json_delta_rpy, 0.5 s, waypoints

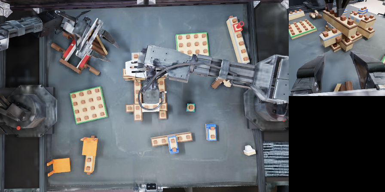R 128 -1 124, -1 0 -100, 1 -100 0, 45. L 206 133 83, -51 -82 -27, -85 52 4, 56. Camera -8 15 856, 7 1 -100, -3 -100 -1

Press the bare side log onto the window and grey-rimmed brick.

{"right": {"position": {"x": 0.5, "y": 0.1, "z": 1.6}, "rotation": {"roll": -0.1, "pitch": 0.1, "yaw": 0.0}, "grip": 0.89}, "left": {"position": {"x": 0.1, "y": -0.1, "z": 0.1}, "rotation": {"roll": 0.0, "pitch": -0.1, "yaw": -0.1}, "grip": 0.87}}
